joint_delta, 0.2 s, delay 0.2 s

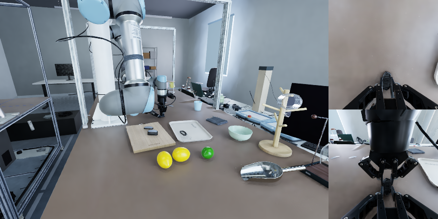R joints 4 -60 84 -54 39 72, 383 -65 16, 81 12 -57, 14 -99 -1, 29. L joints -24 -149 -67 -98 -106 -82, 414 -61 23, 0 0 -100, 16 -99 0, 29. Camera 49 -1247 464, 29 91 -31, 95 -31 0

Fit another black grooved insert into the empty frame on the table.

R500500500500500500471 L499501492507499501471
